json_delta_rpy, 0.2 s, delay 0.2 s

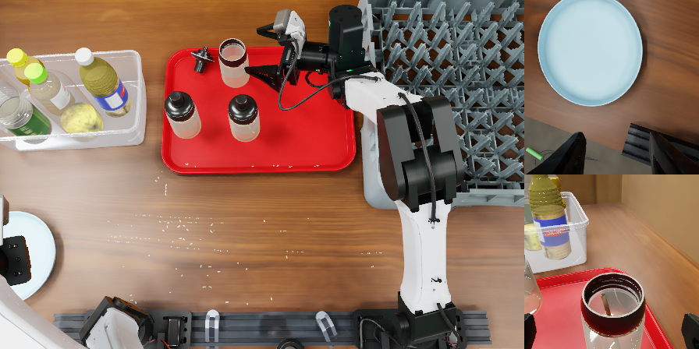R 526 25 127, 25 95 -17, 97 -26 -1, 90. L 103 416 200, 17 28 -95, 25 -94 -23, 42. Camera 18 5 889, 31 1 -95, -1 -100 -2

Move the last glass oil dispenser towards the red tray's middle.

{"right": {"position": {"x": -0.3, "y": 0.0, "z": 0.5}}, "left": {"position": {"x": 0.4, "y": 0.4, "z": -0.9}, "rotation": {"roll": 0.0, "pitch": -0.1, "yaw": 0.1}}}
